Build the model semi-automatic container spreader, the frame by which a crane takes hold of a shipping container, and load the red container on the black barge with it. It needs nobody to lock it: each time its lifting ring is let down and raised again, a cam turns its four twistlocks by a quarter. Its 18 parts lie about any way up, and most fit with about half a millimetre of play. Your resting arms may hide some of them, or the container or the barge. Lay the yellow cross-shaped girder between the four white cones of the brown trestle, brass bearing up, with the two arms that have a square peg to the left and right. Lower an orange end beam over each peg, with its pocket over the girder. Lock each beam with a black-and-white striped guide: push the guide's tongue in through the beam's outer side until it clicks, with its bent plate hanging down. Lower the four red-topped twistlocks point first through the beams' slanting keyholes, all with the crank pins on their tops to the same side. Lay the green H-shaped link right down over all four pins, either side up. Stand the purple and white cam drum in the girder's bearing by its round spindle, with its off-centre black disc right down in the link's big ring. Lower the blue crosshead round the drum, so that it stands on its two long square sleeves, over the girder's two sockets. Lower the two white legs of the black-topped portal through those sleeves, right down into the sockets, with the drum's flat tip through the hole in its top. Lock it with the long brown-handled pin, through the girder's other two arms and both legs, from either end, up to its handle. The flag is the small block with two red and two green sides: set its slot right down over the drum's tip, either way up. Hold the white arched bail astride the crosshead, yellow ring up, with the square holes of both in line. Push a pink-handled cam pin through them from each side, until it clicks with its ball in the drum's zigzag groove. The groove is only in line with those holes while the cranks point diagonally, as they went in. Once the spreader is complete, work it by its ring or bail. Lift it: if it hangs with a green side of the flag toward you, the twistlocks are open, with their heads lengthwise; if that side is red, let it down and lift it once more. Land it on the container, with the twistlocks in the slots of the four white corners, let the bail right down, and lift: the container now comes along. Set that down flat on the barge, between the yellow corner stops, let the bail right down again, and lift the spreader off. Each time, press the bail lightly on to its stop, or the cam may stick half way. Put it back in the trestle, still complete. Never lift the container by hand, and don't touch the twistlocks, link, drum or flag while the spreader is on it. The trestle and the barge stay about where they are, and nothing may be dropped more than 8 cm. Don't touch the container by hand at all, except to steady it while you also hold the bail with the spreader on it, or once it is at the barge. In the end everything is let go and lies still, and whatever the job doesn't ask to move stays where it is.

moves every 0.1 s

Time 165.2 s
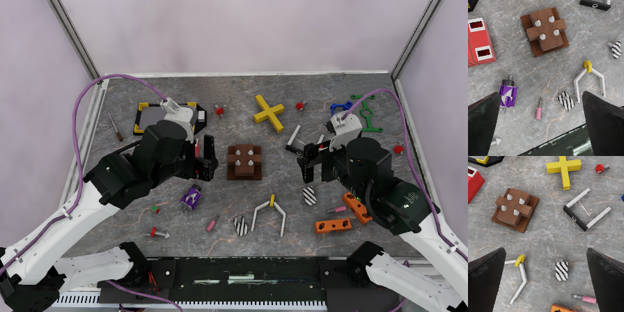C560 R542670352465539585593505536085 L473670350539559571592481465085

R492495513503499501460
R483489526505498502460
R473493547505497502467
R466495564506496501494
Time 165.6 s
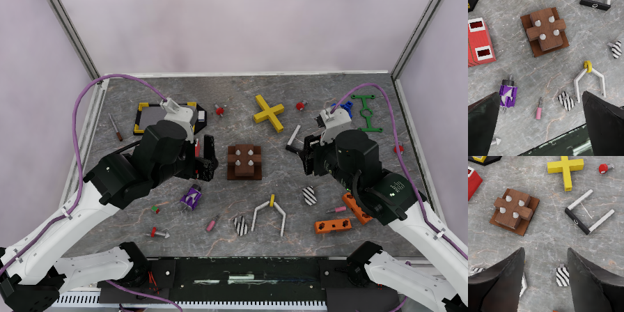C560 R538674359465542584593504536042 L473670350539559571592481465085

R466499576507495501500
R466499582509494502500
R471502583511494503500
R474502584513494504500
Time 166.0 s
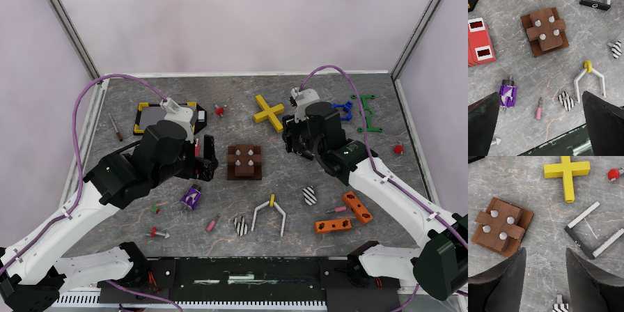C560 R531688382466550580593502538041 L473670350539559571592481465085

R480510582513494503500
R484517580513494503500
R491526572513494503500
R494532566513494503500
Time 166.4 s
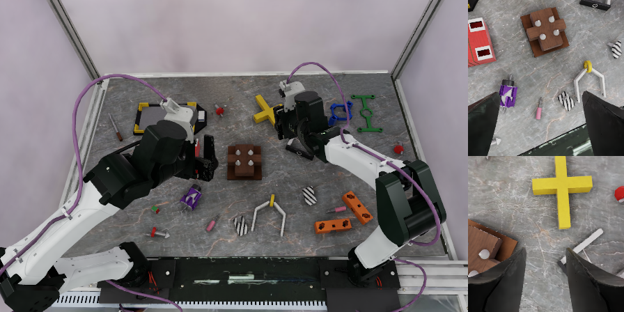C560 R529707402465552578592501540041 L473670350539559571592481465085

R498536555512495503500
R501539546511495502500
R503536531507496501500
R506534519503497500500
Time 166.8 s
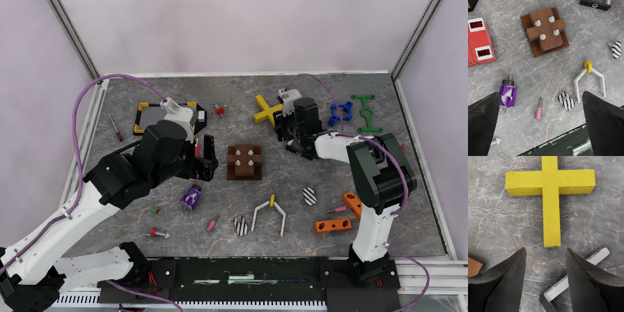C560 R531726412464553577591500542041 L473670350539559571592481465085

R504516511503497501500
R501502508505498501500
R499493507506498502500
R498490507506498502500
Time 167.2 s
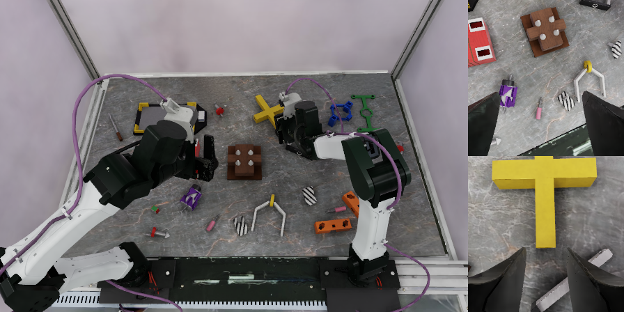C560 R532731413464554576591501542041 L473670350539559571592481465085

R498492505505498501500
R499493504504498501500
R499494504503499500500
R500496503
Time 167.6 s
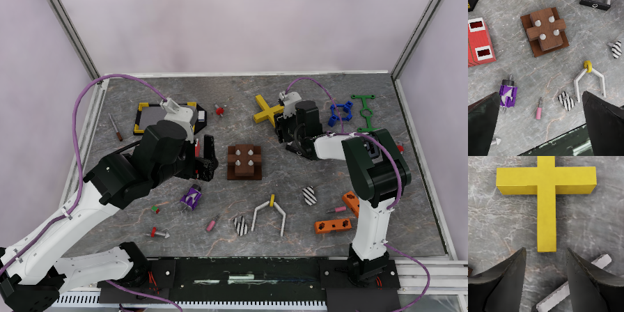C560 R532729414462551577590500544041 L473670350539559571592481465085

R500497502
R500498501
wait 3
R497499506501500501500
R493500512
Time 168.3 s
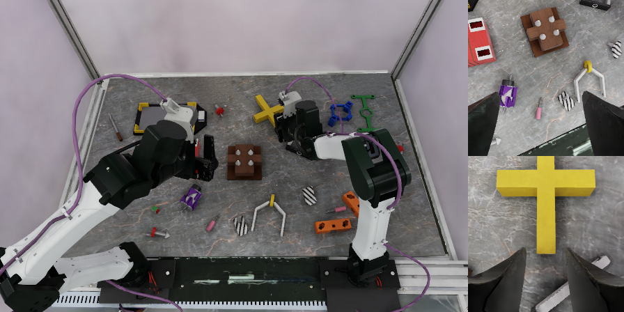C560 R531729414462550578590500544041 L473670350539559571592481465085

R491501517
R489501522502500502500
R488500523
R488501520
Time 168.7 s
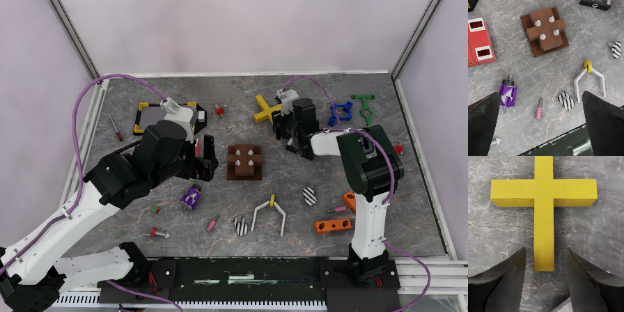C560 R530731418462550578590500544041 L473670350539559571592481465085

R489501518
R490499514
R491498513
R490497513
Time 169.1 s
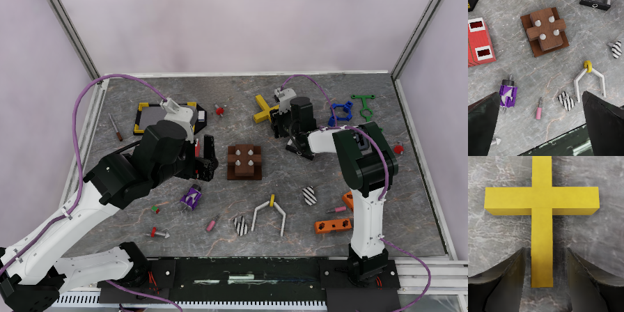C560 R529733421462550578590499544041 L473670350539559571592481465085

R490498514
R490498513
R491498512
R492496509
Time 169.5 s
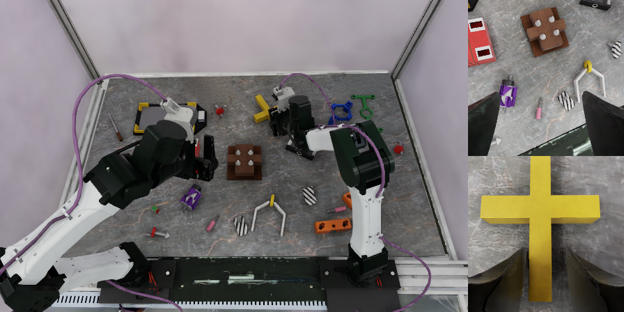C560 R528734424462550578590499544041 L473670350539559571592481465085

R493495508
R493495506
R494495506
R494496505
R494496505
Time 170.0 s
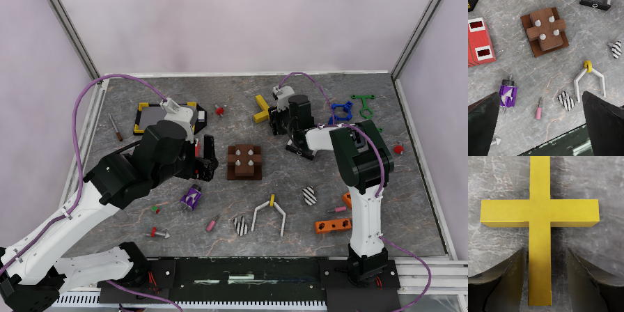C560 R528734425462549579590499544041 L473670350539559571592481465085

R494497504
R495498502
R496500500
R498501499
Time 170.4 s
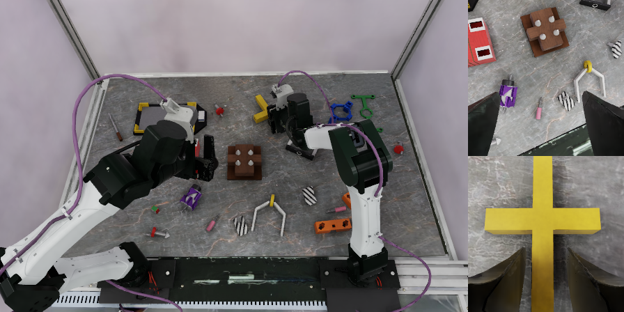C560 R527733426462548579590500544041 L473670350539559571592481465085

hold
hold
hold
R501500500500500499468
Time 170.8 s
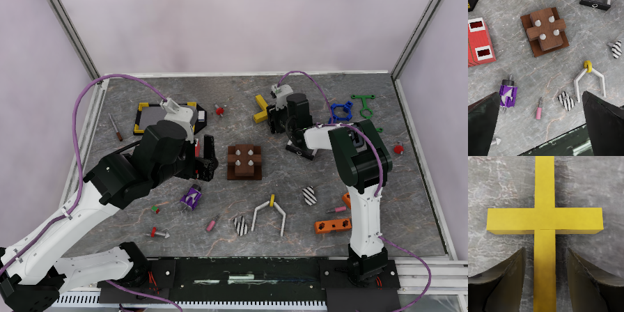C560 R526733426461548579590500544036 L473670350539559571592481465085

R501500500500500499468
R501500500500500499477
R500500500500500499489
R500500500500500499489
R500500500500500500489
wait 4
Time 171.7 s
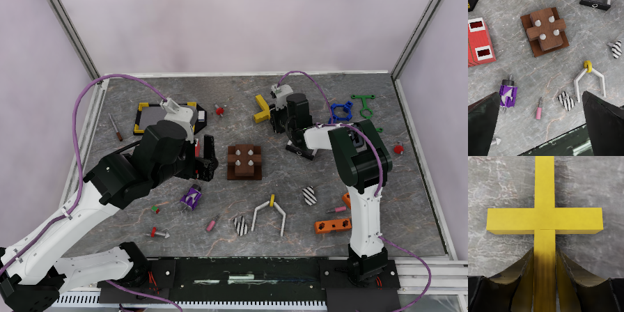C560 R526733426462548579590500544020 L473670350539559571592481465085

L513493509505508499469
L525487518510516499469
L540485531516526501478
L548484543522532502500
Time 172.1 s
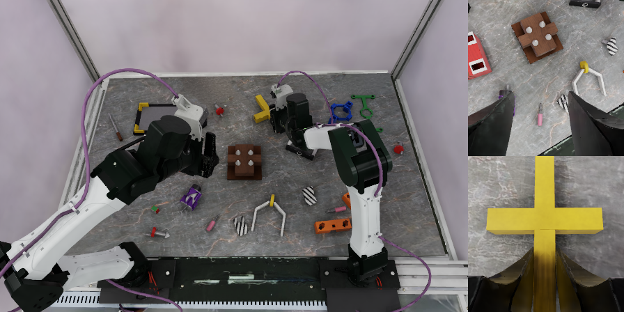C560 R526733426462548579590500544020 L479670353547557567586485452054

L551484552528536503500
L551482556532540504500
R501504497498500499490 L547481558537540504500
R502508494496500498490 L543481558539540504500
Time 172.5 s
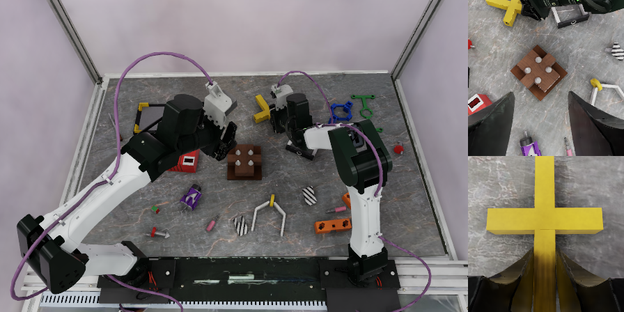C560 R526733426462548579590500544020 L490672367563550560569500428054

R501500493495500500490 L537478556543538503500
R500493492494500501490 L533476554545537502500
R492467497497499511490 L527474551548535501500
R486441502501499520490 L523475549549534501500
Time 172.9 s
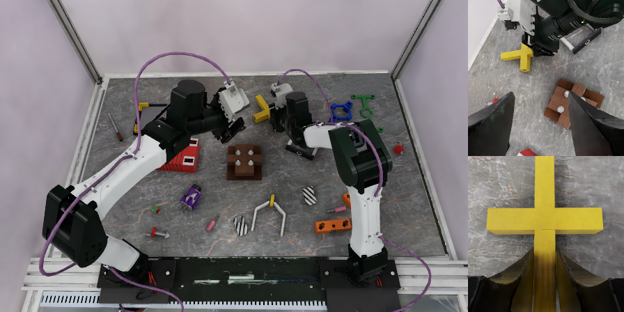C560 R526733426462550578590501543020 L498675383578537550542527413054

R476429501501497534490 L517475545551532501500
R467417502502495545490 L513477542551530501500
R466413500501492551490 L508477537553529501500
R467413497500490553490 L505478533553528500500
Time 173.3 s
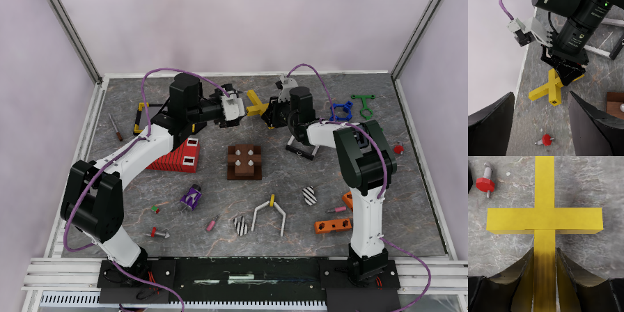C560 R518723424445540573583537542020 L501677398591522537515564425054

R471413489497487552490 L500479528554526500500
R473413482495484550490 L497480524554525500500
R478416472492480548490 L493481518555524499500
R483419464490476545490 L489484514555523499500
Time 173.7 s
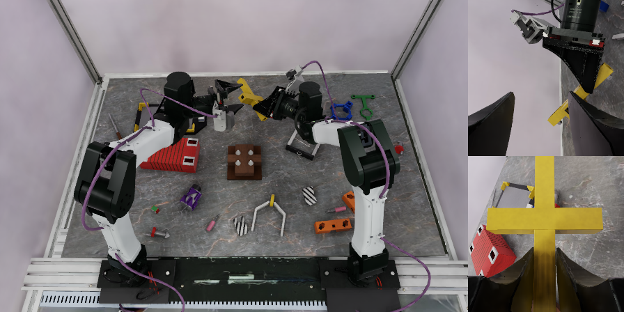C560 R510708421425519564554573542020 L499680406597510523501590456054

R490424456487473541490 L485487510555522499500
R496431449484470537490 L482491506555521499500
R502443446482470530490 L481495502551518499500
R507453445482470524490 L480498500546517499500
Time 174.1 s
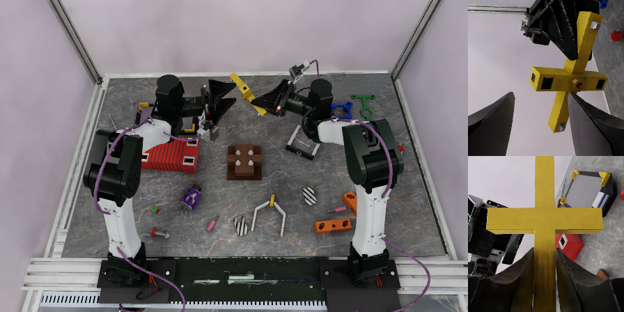C560 R508693412410499544516592535020 L494683410600503509497600497054

R510468455484476516490 L482502500534513499500
R511479464486482510490 L484505501523509499500
R509487476490489505490 L489501501514506499500
R508492483494493503490 L494496501509504499500
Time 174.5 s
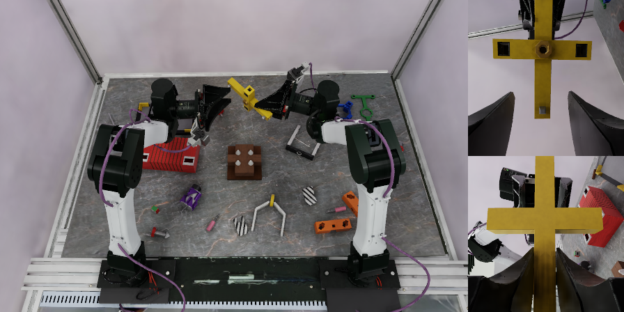C560 R509688404405494530501597524020 L490687410600502502498599516054

R506492488498496502490 L496493501506502500500
R506493491 L496493502505501500500
R506494493 L496494503503501500500
R506494494 L496495504
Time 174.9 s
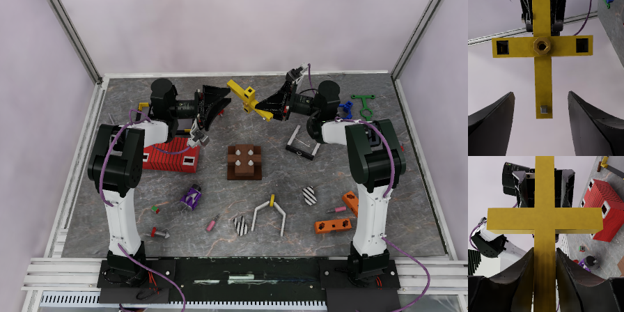C560 R510687403404494527499598521020 L490686409600501500499598522054

R506494495 L496496504
R504493496 L496499503
R502491497 L498503502
R500490498 L500504500
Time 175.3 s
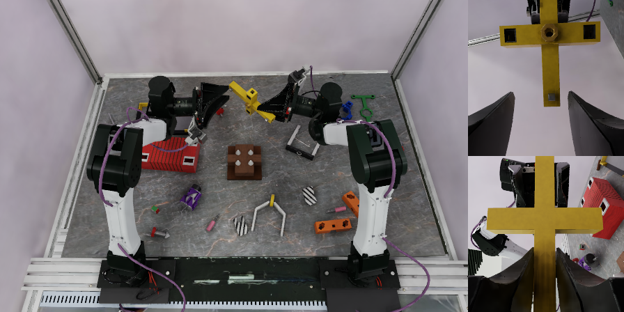C560 R511687402404494527499598521020 L489684410600501500499597523054

R499492498 L501503500
R499496499 L501502500
hold
R499503501
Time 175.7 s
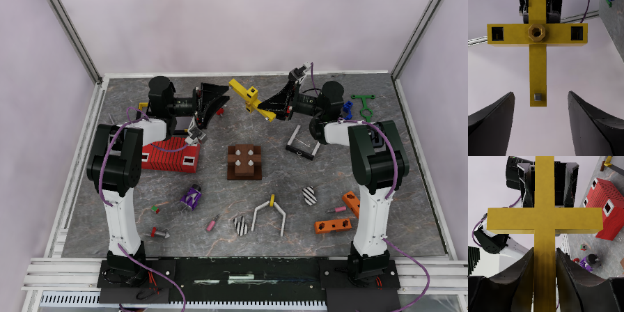C560 R511685401404492526499597523020 L489685410600501500499598522054

R499503501
R499503501
R499503501
R499503501
R500503501
R500503501
R500503501
R500503501
R500503501 L509499499500499500500
R500503501 L516499498
R500502501 L520498497499498501500
R500502501 L521497498500498501500
R500502501 L517496500
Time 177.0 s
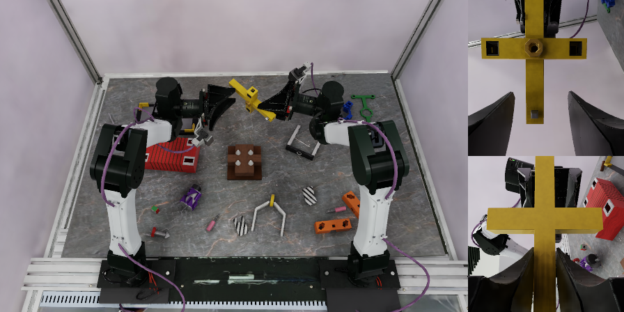C560 R511685401404492526499597523020 L494686409600502499498598520054

R500502501 L511493502502498500500
R500502501 L509491503502498499500
L509490503503498499500
L511492502
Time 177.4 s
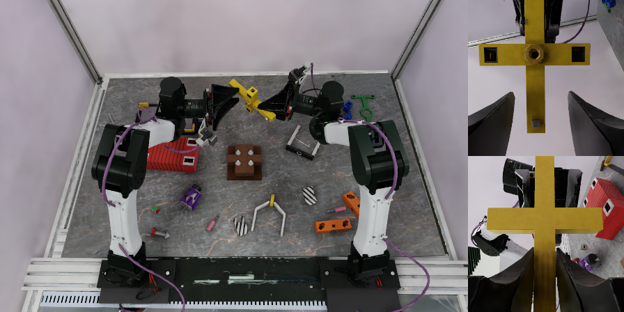C560 R511685401404493526499597523020 L496685409600502500498598520054

L509493501
L509494501
L507494501502500499500
L506494502
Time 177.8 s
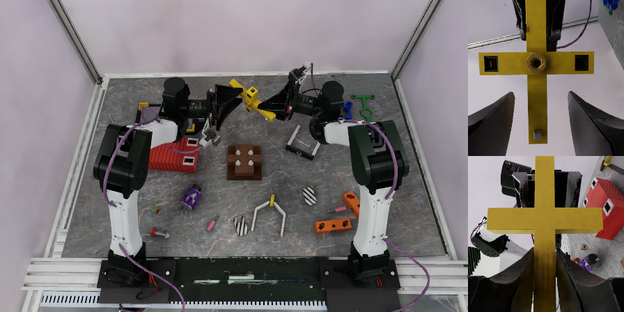C560 R511685401404493526499597522020 L499685409600502499498598521054

L504494502
L503494501
L502494501
L503494501
L502494501
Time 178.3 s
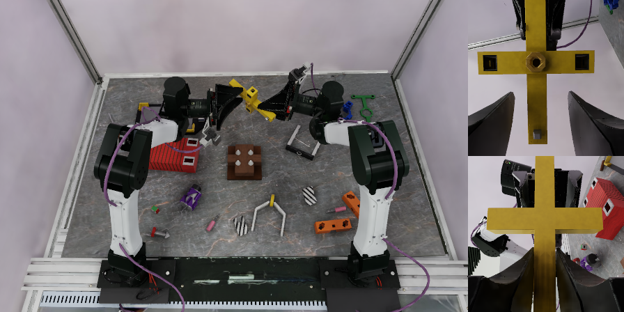C560 R511685401404493526499597522020 L499685409600502499498598521054

L502495501
L502496501
L501498501
hold
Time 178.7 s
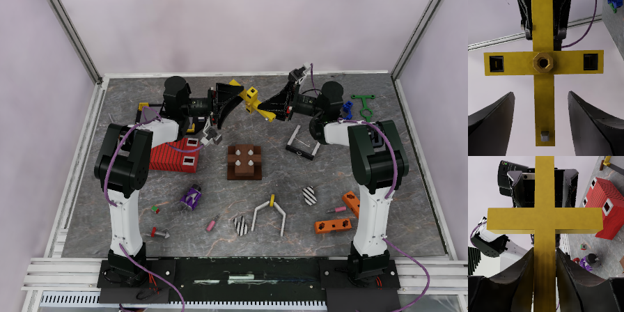C560 R511686401404493526499598522020 L500684409600501500499597523054

hold
hold
L500501500499500500460
L500501500499500500460
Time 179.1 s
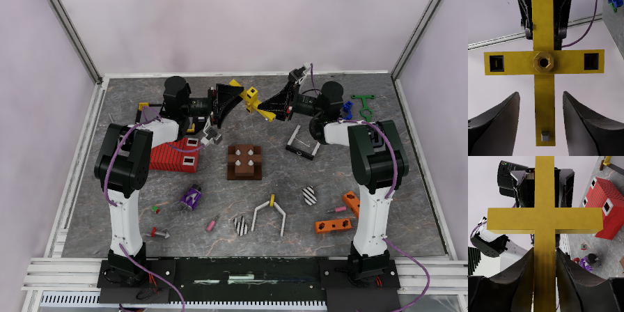C560 R511686401404493526499597522020 L500684409600501500499598522032

L500501500500500500465
L500497498501500500488
L500497498501500500488
L500497498501500500489
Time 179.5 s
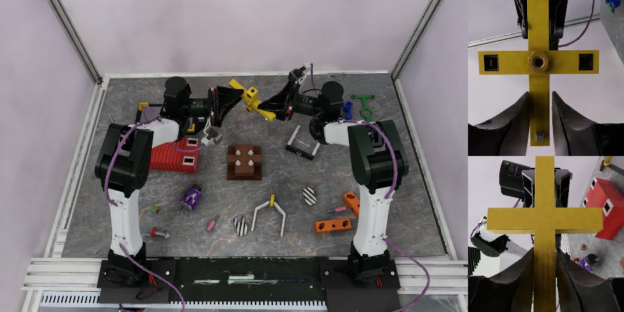C560 R511686401404493526499597522020 L500685410600501500499598521020

L500497498
L500497498
L500497498
L500497498
L500497498
L500497498
L500497498
L500497499
L499497499
L499497499
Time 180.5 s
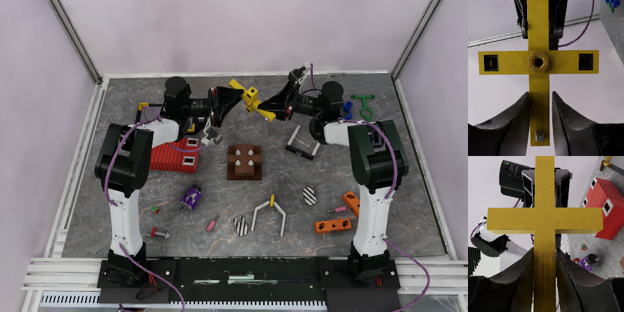C560 R511686401404493526499597522020 L500685410600502500498598521020

L500497498
L500498498
L499498499
L500498499
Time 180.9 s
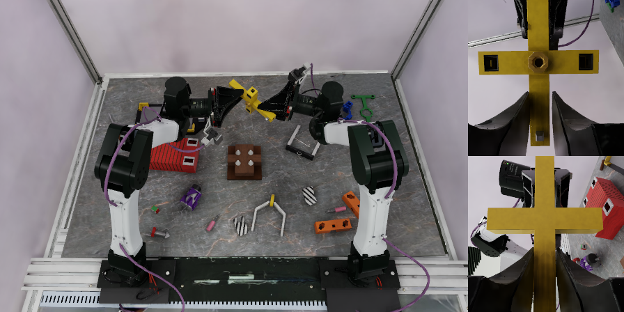C560 R511686401404493526499598522020 L500685410600502501498598521020

L500497499
L500497499
R500500500500501500514 L500498499
R500500501500500500513 L500497499
R500499500501500500511 L500498500
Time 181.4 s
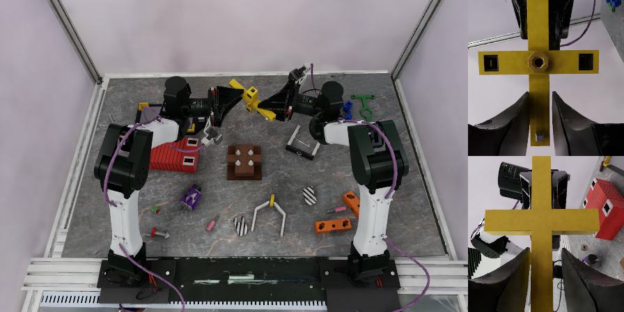C560 R511686402404493527499598522032 L500684409600502501498598522020

R500497498503499500500
R506497495503498500500 L499503502
R513497493504498500500 L499503502
R525499489504498500500 L499506502497500501490
R537500485503498500500 L500510503495500501490
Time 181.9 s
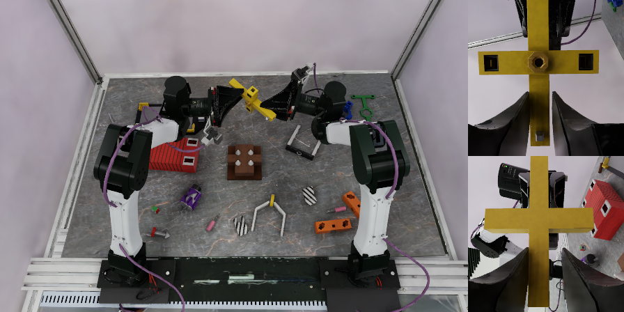C560 R513686402404493527499597523032 L500683409600502501498598522020

R548493475499499499528 L501515505487498503490
R554483467496501498528 L502518507480496504490
R542461456499504497520 L503526509468493506490
R525443449503506496500 L505530509460490508490
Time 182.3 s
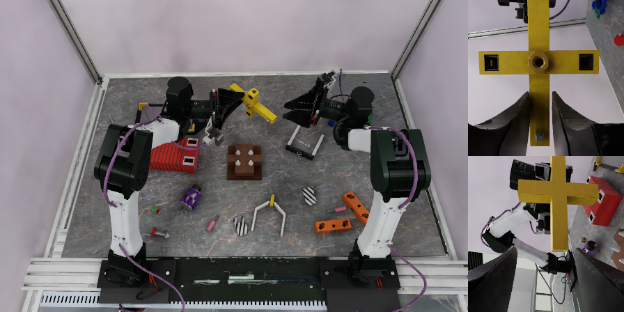C560 R530681395406495535501598518060 L500690410600506503494600504020

R505441443510508492500 L505531506454488510490
R493450442513511489500 L505528502451487511490
R490474451514515483500 L502526497450486512490
R488494459513518478500 L499526492450484513490
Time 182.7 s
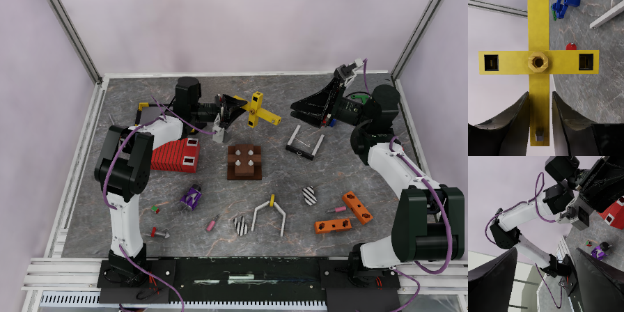C560 R529658377410495543513592538060 L502699409598520509485591462020

R494514462512519472500 L495529484450483515490
R501529461511519468500 L493530478450483516490
R513540455512518463500 L489528471450483517490
R521545451514516459500 L486526466451482518490
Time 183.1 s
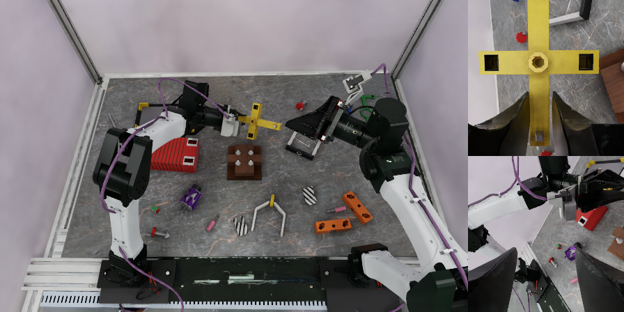C560 R528656363419507559543576549060 L501707403591539510481563424020

R525554457516514457500 L482522459452481520490
R525561466518512456500 L480519453453481521490
R513567491517510463500 L479513451456481521490
R502567512517508470500 L478508450459481521490
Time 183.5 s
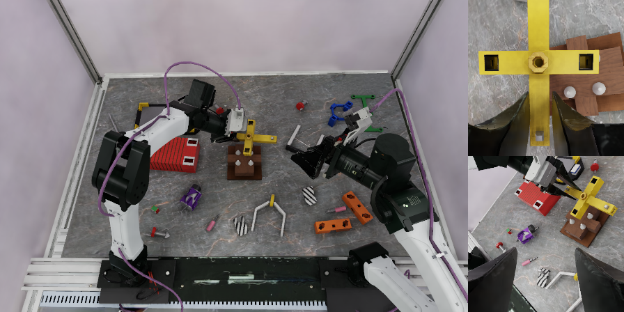C560 R533665350430518569568548556060 L497713392581558505486528405020

R496565517510504478500 L482508461469484516490
R494559513504501483500 L487509472478488512490
R496531509504501490500 L493512484487492507490
R496509507506500496500 L497514490492495503490
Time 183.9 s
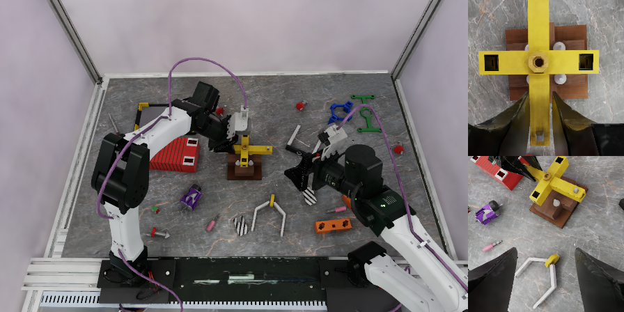C560 R532687352437535570578531554060 L493716383571570500496504400020

R497497506507499500500 L498512493494497501490
R497495505506499501500 L499509494495498500490
R496497503505498501500 L501503498497499499490
R496498502504498501500 L502502498497499499490
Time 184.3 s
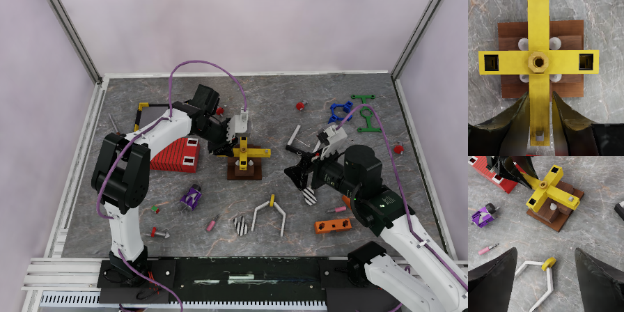C560 R532687353438533571578529555060 L492718382570571499497502400020

R497499502503498501500 L502502499
R497498501 L502502499
R498498500 L502502499
L502502499
